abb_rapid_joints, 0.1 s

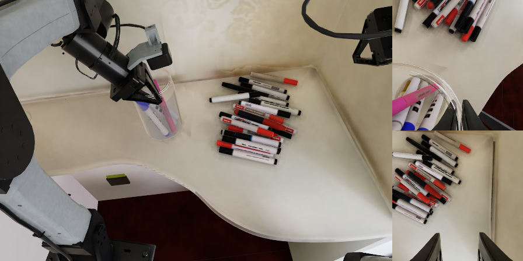R joints -1 81 95 -76 -11 -18, 316 -205 294, 45 17 -87, 34 -94 -1, 32. L joints 5 94 76 -72 36 73, 298 157 166, 5 -59 -81, -93 -32 17, 6. Camera -57 -6 600, 54 13 -83, 15 -99 -6
T_ROB_R: MoveAbsJ [-1.2,81.2,94.6,-76.0,-10.5,-18.1], vmax, fine, tool0;
T_ROB_R: g_MoveTo 31.6;
T_ROB_L: MoveAbsJ [4.8,94.2,76.1,-71.9,35.9,73.1], vmax, fine, tool0;
T_ROB_L: g_MoveTo 6.3;

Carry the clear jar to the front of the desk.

T_ROB_R: g_MoveTo 31.9;
T_ROB_L: MoveAbsJ [3.9,93.9,76.2,-71.5,35.3,72.5], vmax, fine, tool0;
T_ROB_L: g_MoveTo 0.0;
